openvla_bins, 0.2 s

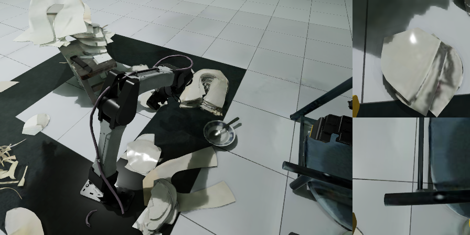R 429 61 469, 20 25 95, 91 31 -27, 93. L -94 -105 854, -51 7 86, 52 -77 37, 93. Camera 701, -1 -64 -77

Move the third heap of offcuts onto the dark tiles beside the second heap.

128 128 128 128 128 128 253 118 136 150 126 131 131 254
